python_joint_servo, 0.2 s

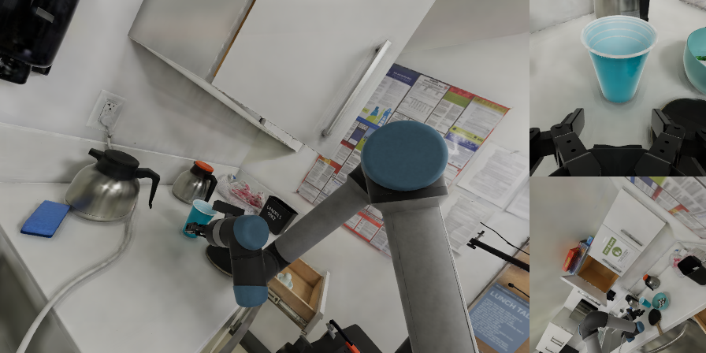R joints -157 -47 121 -210 -117 24, 569 261 71, 77 -17 -62, -22 -98 0, 75. Camera 55 654 433, 71 -69 -15, -53 -66 52
arm.servo_j([-2.748, -0.816, 2.112, -3.674, -2.041, 0.410])
arm.gripper.move(0.075)

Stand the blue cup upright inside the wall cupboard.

arm.servo_j([-2.756, -0.813, 2.100, -3.669, -2.037, 0.405])
arm.gripper.move(0.082)
